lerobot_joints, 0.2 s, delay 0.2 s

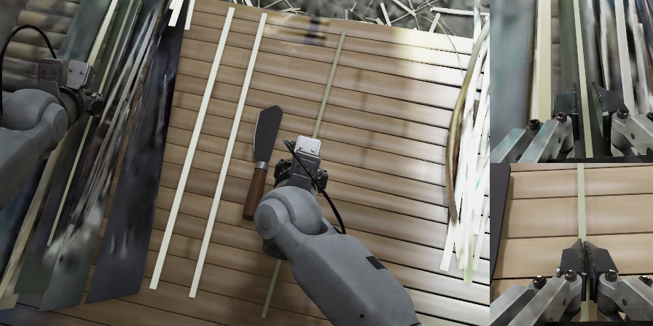R joints -8 80 -46 58 92 -15 51, 716 -19 10, 67 -5 -74, -7 -100 0, 5. L joints -10 -51 73 -44 -102 23 -5, 755 401 28, 60 0 -80, 1 -100 1, 13. Camera 112 -32 1223, 43 9 -90, 21 -98 0
{"right_j1.pos": -8.0, "right_j2.pos": 79.8, "right_j3.pos": -46.1, "right_j4.pos": 57.5, "right_j5.pos": 91.6, "right_j6.pos": -15.5, "right_j7.pos": 51.2, "right_grip.pos": 5, "left_j1.pos": -9.8, "left_j2.pos": -51.5, "left_j3.pos": 72.7, "left_j4.pos": -44.3, "left_j5.pos": -102.4, "left_j6.pos": 22.9, "left_j7.pos": -4.9, "left_grip.pos": 13}

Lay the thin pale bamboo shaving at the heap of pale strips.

{"right_j1.pos": -8.0, "right_j2.pos": 79.9, "right_j3.pos": -45.9, "right_j4.pos": 57.8, "right_j5.pos": 91.7, "right_j6.pos": -15.7, "right_j7.pos": 51.5, "right_grip.pos": 0, "left_j1.pos": -10.5, "left_j2.pos": -50.8, "left_j3.pos": 72.7, "left_j4.pos": -45.7, "left_j5.pos": -102.4, "left_j6.pos": 23.9, "left_j7.pos": -5.8, "left_grip.pos": 15}
